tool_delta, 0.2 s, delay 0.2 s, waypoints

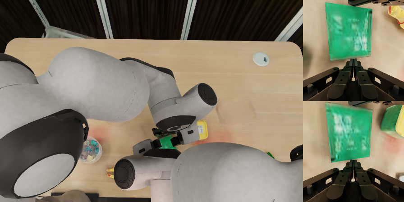R 71 858 87, 41 90 15, 84 -44 31, 1. L 39 855 202, -35 93 -11, -87 -37 -33, 1. Camera 900, 0 93 37, 100 0 0

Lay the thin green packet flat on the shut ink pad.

R513495497500500500499 L498504501499502501499
